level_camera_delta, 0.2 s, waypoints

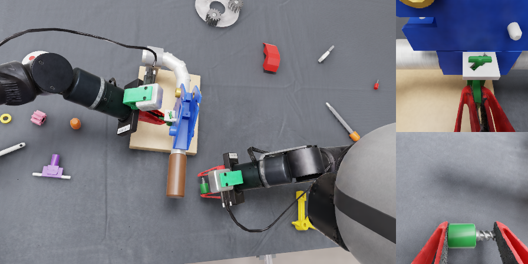R 180 663 114, -70 71 -6, -19 -11 98, 38. L 59 592 236, 85 53 -5, -6 0 -100, 6. Camera 700, 22 92 33, 97 -24 0

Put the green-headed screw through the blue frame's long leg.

R505491489503484490462 L501502499500500500494
